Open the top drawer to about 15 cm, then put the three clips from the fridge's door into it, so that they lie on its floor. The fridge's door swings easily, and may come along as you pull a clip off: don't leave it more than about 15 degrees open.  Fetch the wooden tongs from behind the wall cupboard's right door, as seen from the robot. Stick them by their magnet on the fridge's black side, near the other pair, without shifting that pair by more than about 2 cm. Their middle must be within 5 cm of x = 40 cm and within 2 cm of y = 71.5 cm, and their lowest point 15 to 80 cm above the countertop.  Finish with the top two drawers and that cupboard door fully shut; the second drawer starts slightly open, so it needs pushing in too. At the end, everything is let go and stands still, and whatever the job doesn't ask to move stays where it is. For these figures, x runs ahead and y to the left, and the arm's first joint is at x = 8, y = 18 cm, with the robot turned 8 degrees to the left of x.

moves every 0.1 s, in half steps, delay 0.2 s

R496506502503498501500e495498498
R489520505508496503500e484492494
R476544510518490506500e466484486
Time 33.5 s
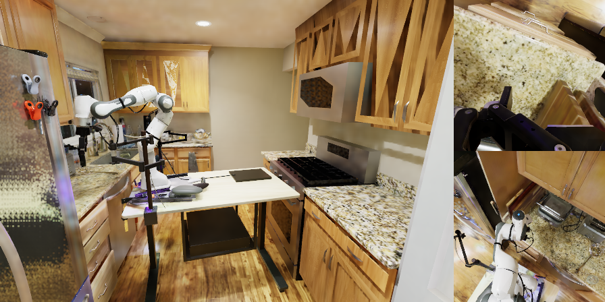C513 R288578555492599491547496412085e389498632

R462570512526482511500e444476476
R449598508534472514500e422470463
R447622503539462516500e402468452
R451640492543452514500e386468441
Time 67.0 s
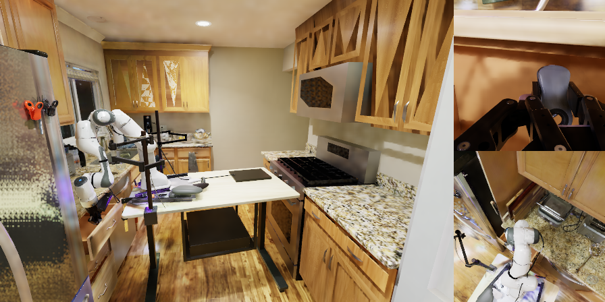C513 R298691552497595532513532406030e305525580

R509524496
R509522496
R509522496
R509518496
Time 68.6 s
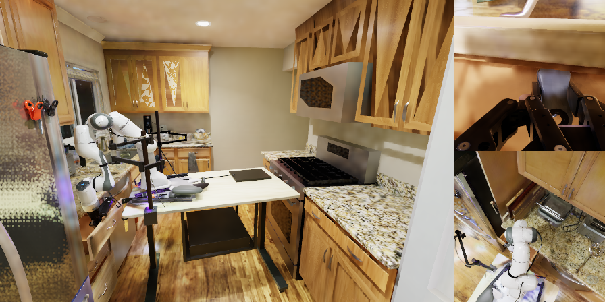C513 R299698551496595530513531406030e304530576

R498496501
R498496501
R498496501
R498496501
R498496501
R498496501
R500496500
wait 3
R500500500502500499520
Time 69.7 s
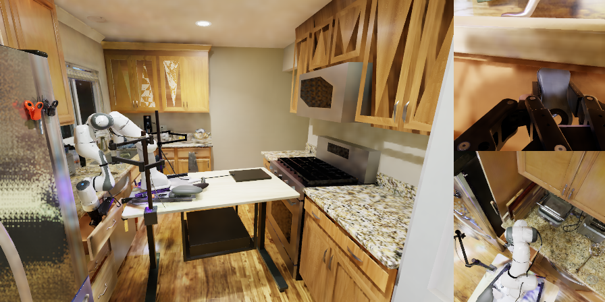C513 R299697551496595530513531406030e304529576

R500500500502500499520
R500498500502500499520
R500498500502500499513
R503466497
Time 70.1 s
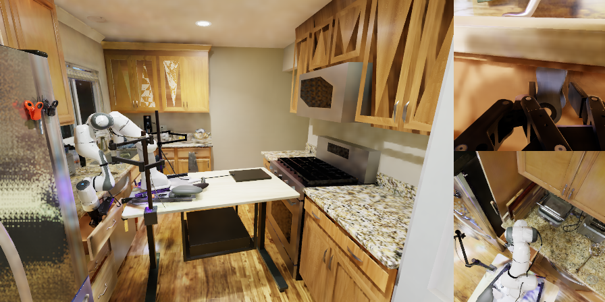C513 R299697552496595530513531406041e305529576

R505434496
R505390496
R506356498
R504336500
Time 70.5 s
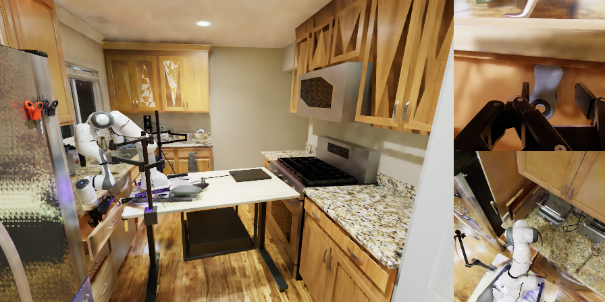C513 R299693550496595530512530405050e306526578

R508326503
R509326501499494503500
R511328495496494502500
R510332487493492503500
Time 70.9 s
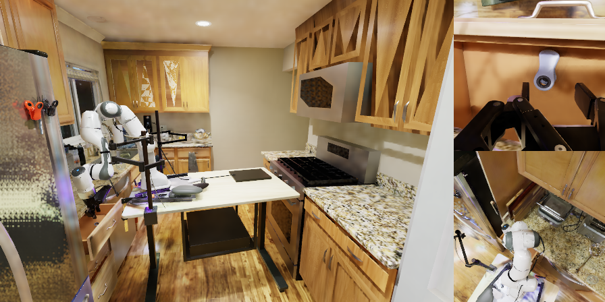C513 R299672547497595530511530405050e316511588

R509336479491490504500
R507338469487488505500
R509340464487486505500
R507340460485486506500
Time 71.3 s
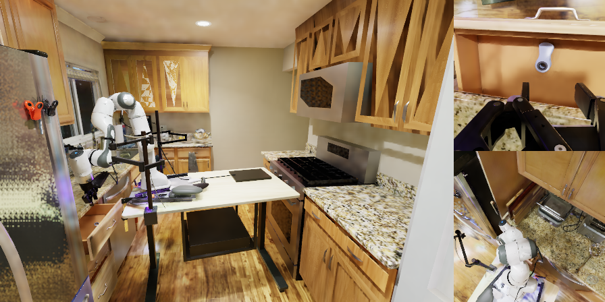C513 R300649543496597525513526404050e335498598

R510340457484486504500
R512342452483486505500
R514340446482486503500
R516340441482486503500
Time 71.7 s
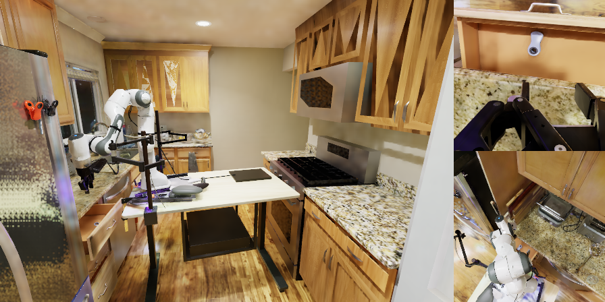C513 R301626537492598518517519403050e356492607

R519338438482486503500
R523340436483486505500
R529342436483486505500
R534344436482486508500
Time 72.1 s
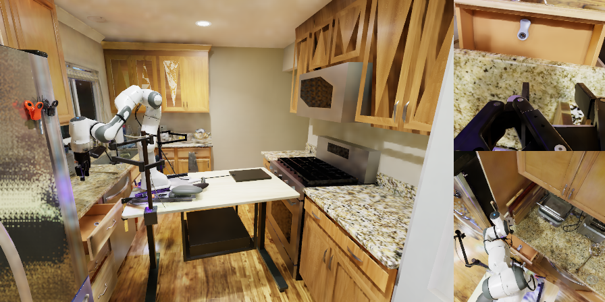C513 R302604531486599510521512403050e371492616

R538344436482486510500
R544344438482486514500
R546346439483486516500
R551348442482486519500
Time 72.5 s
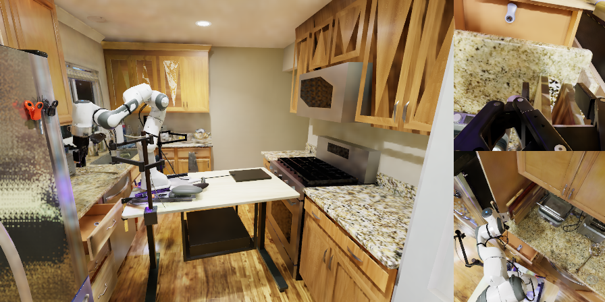C513 R305582523478598501525506403050e380494623

R554348443483488522500
R558350443485490526500
R561352444485492530500
R566354444484494535500
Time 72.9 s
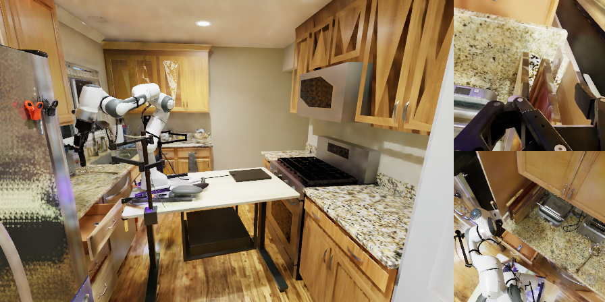C513 R311560516467594490531501405050e387497629

R568354445485496537500
R571356446484496539500
R571356446485496541500
R569358443485498541500
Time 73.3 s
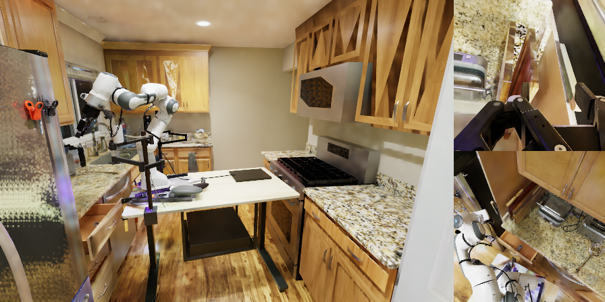C513 R320539509450585481535499406050e394500633

R569358436485500541500
R563368424485502541500
R561378414484504539500
R553400408486506534500
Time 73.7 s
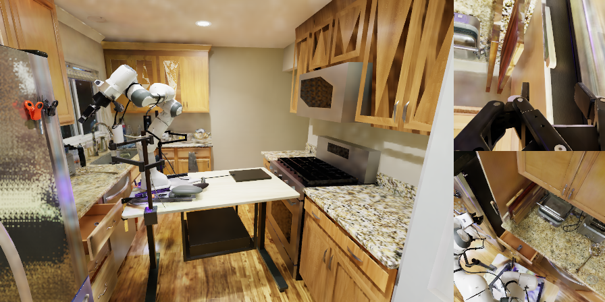C513 R331520502433569474537500407050e400504632

R545418405487508527500
R536432409490508522500
R531444404490510517500
R530452401488510514500
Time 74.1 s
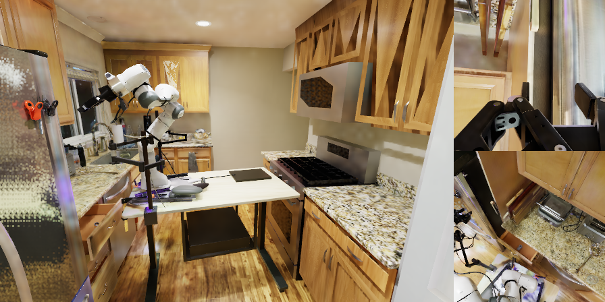C513 R340508490419552472534503406050e405506623

R528458401489510511500
R520460424489506505500
R519460436490504502500
R520456448490504502500
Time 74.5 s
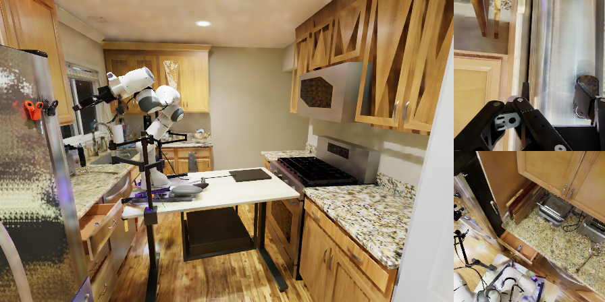C513 R344506478413542476528504404050e408509610

R522456454490504502500
R522458458490502502500
R518458464490502502500
R516458471490502502500
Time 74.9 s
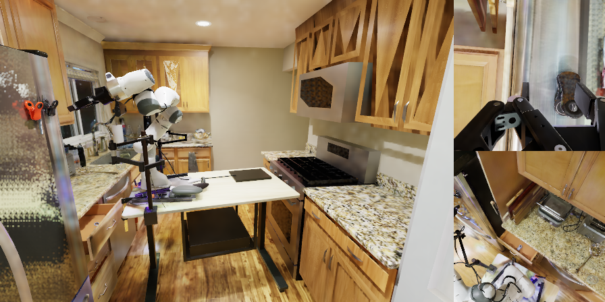C513 R345506470410539478525504403050e408511601

R518458475492502501500
R519458477491502499500
R519458477489502500500
R517458480489500500500
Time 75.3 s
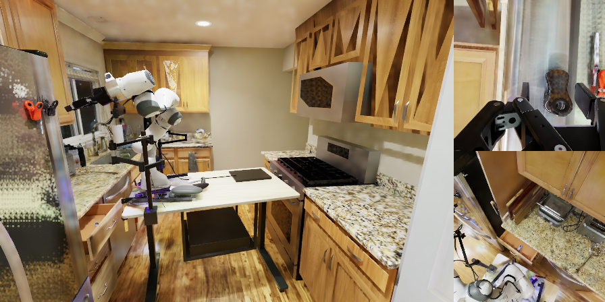C513 R346506466409536480523504403050e408513596

R516460487490500498500
R516460491492498497500
R516462496491498495500
R514462496491498495500
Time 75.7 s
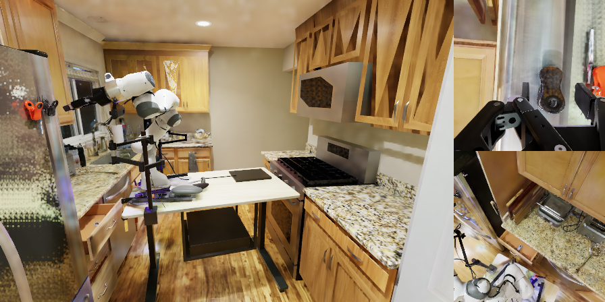C513 R346505464408534481522504403050e408515592

R514464498491498493500
R514464496491496493500
R512470497493496494500
R508480499495496493500
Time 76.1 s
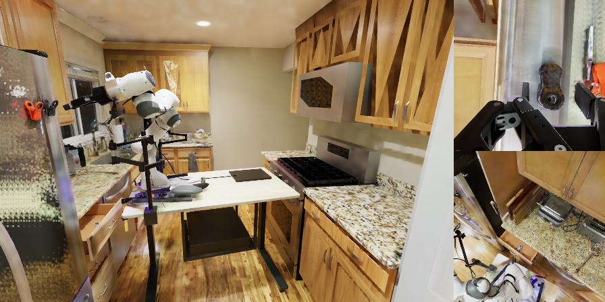C513 R347503463408533481522503402050e408515592

R502490499498498494500
hold
R498504501
R500508500
